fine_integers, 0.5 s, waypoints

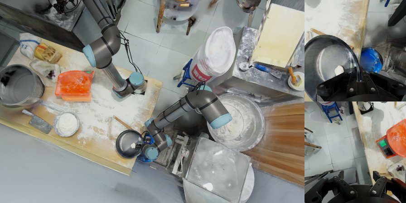R -326 -801 439, 0 0 -100, 92 -39 0, 88. L 511 -117 105, 1 -25 -97, -3 97 -25, 11. Camera 350 -71 1379, -16 -3 -99, -20 98 0
-32572,-80064,43908,-26190,-17293,-44,8754,51096,-11709,10496,-436,31092,-3948,1062

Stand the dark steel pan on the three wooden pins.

-32593,-80050,43899,-26190,-17293,-44,8760,46527,-26007,9875,4940,31176,-4047,18
